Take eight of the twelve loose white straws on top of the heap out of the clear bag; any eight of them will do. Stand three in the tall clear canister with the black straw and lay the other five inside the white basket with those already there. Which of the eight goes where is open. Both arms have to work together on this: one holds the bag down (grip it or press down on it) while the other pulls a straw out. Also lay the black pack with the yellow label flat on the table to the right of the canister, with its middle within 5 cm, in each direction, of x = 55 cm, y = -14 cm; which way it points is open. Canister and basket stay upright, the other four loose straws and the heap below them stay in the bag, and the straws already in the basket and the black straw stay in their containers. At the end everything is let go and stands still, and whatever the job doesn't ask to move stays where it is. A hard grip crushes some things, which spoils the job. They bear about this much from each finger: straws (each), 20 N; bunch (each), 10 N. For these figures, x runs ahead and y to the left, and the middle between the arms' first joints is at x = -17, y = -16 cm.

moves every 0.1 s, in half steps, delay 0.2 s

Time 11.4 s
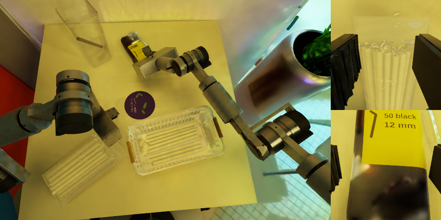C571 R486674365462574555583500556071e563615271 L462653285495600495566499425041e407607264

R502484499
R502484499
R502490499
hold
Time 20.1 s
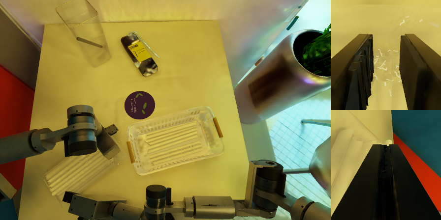C571 R432672238410541515460409507000e571638237 L457677279496600496566499425020e396617256

L486500490
L488500489
L493504493
L499506498
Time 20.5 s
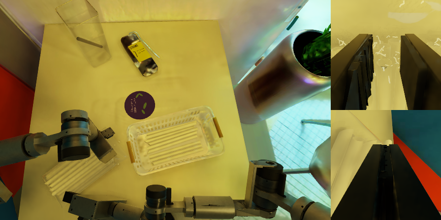C571 R432672238410541515460409507000e571638237 L454677276496600496566499424020e394618255

L500506500
L500506500
L500504500e494494506
Le494492506
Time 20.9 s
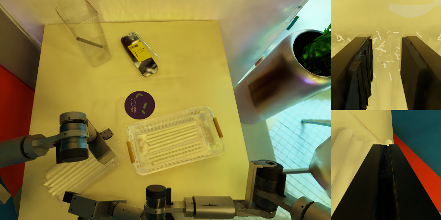C571 R432672238410541515460409507000e571638237 L454678276496600496566499425020e393619254

L498500501500500500490
L499500498500500500490
hold
hold
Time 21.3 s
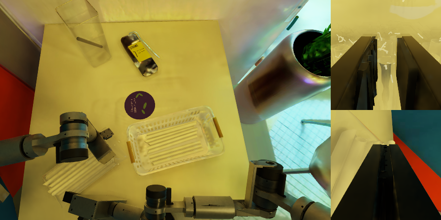C571 R432672238410541515460409507000e571638237 L454678277496600496566500425011e393618255

hold
hold
L502496503
L504492507
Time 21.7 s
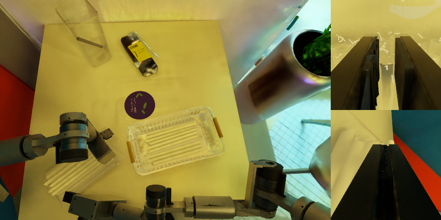C571 R432672238410541515460409506000e571638237 L454678276496600496566500425011e393618255

L514492514499500498500
L521492520499498496500
L526490528499498496500
L532490534498498494500
